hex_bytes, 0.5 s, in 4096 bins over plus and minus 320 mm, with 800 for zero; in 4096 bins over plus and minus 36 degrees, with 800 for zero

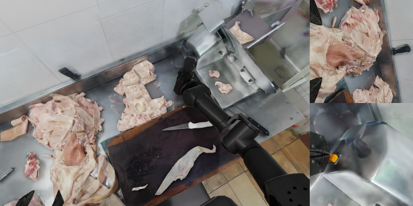R 205 905 603, 32 53 79, 93 0 -37, 0. L -417 786 -36, -1 57 82, 100 -2 2, 95. Camera 964, 0 93 38, 100 0 0

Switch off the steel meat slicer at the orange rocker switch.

818816826800800800FFF800800800800800800000
